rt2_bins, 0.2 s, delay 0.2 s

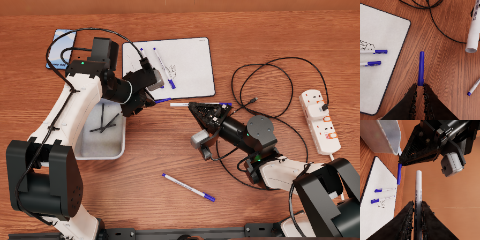R 316 -17 176, 59 81 -5, 10 -1 100, 8. L 352 94 141, 8 -62 -78, -95 -29 14, 7. Camera 7 24 905, 35 -1 -93, -3 -100 0

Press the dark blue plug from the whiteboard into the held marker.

0 128 128 128 128 128 128 250 121 128 130 129 127 129 253
